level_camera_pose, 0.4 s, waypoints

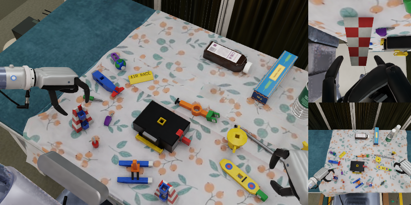R 255 651 264, -58 77 27, 7 -29 96, 24, tips -36 71 128, -36 118 134, -33 84 80, -50 84 71, -68 90 65. L -221 741 505, 56 50 -66, 76 1 65, 59, tips 47 52 130, 50 129 139, 39 83 80, 54 84 68, 70 91 59. Camera 822, 0 82 57, 100 0 0
R564663316442577527507471596024t500500500i500500500m500500500r500500500l500500500 L445685376556550434576501565059t500500500i500500500m500500500r500500500l500500500

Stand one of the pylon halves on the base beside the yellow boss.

R564663316442577527507471596031i500499500 L448688373556550434576501565059
